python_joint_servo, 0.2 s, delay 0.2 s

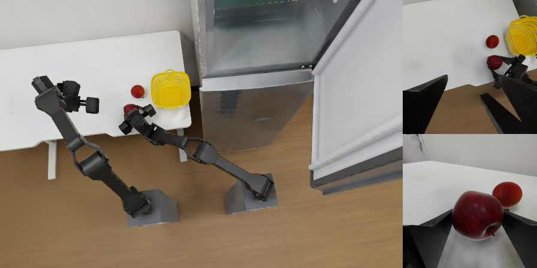R joints 54 169 126 22 22 7, 470 290 54, 81 48 -33, 52 -85 2, 69. L joints 30 118 113 -66 21 41, 434 430 264, 44 -15 -88, -26 -96 4, 86. Camera -85 14 1224, 32 -4 -95, -13 -99 0
right.servo_j([0.938, 2.951, 2.207, 0.381, 0.383, 0.117])
right.gripper.move(0.069)
left.servo_j([0.524, 2.059, 1.975, -1.156, 0.363, 0.720])
left.gripper.move(0.086)

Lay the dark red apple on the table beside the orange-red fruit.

right.servo_j([0.938, 2.968, 2.215, 0.394, 0.381, 0.123])
right.gripper.move(0.059)
